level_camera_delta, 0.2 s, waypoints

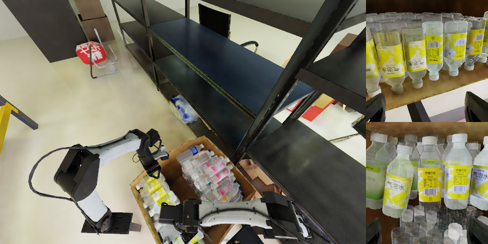R -17 767 39, -18 98 -12, -60 -1 80, 78. L -152 742 264, 22 93 -31, 55 -38 -74, 72. Camera 791, 0 78 62, 100 1 0

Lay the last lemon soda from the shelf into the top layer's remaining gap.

R510499502497501499501 L500500500500500500501
